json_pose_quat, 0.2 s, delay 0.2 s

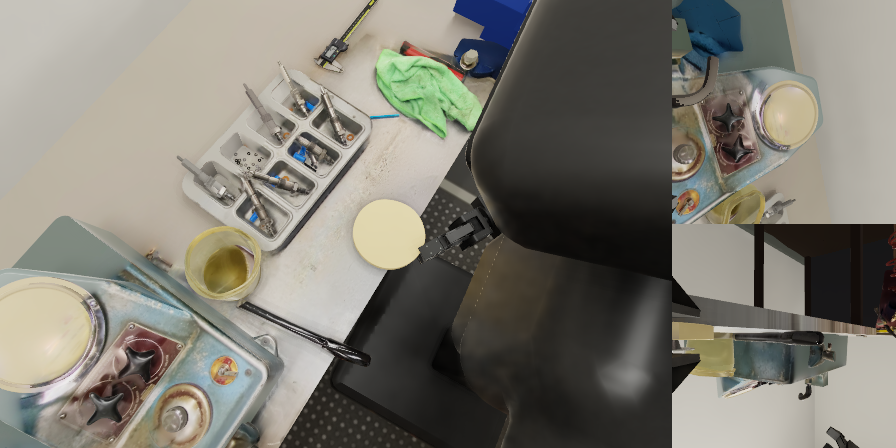R 87 -76 11, 57 82 0, 0 0 100, 28. L 256 432 316, 77 -31 -56, -38 -93 -1, 107. Camera 164 143 726, 13 -26 -96, -88 -47 0
{"right": {"position": [0.087, -0.076, 0.011], "rotation": [0.212, 0.212, 0.674, 0.675], "gripper": 0.028}, "left": {"position": [0.256, 0.432, 0.316], "rotation": [0.085, 0.867, -0.174, 0.459], "gripper": 0.107}}

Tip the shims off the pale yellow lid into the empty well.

{"right": {"position": [0.075, -0.077, 0.026], "rotation": [0.210, 0.212, 0.676, 0.674], "gripper": 0.029}}
